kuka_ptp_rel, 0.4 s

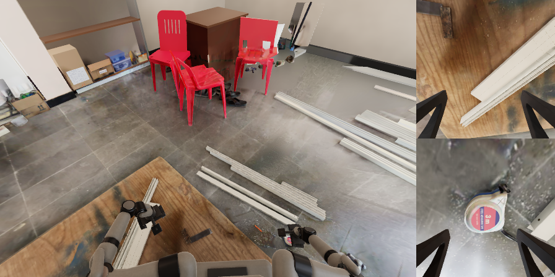R joints -2 76 -29 -98 -17 10 -50, 328 -424 49, 0 0 -100, 100 -10 0, 81. L joints -21 88 -20 -108 -26 -52 -65, 362 391 284, 0 0 -100, -53 85 0, 89. Camera -48 72 1340, 70 1 -71, -1 -100 -3

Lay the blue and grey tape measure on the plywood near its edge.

R: PTP_REL {A1 0.41, A2 -3.82, A3 0.82, A4 3.73, A5 -2.91, A6 -1.26, A7 -0.20}
R: GRIP(82.7)
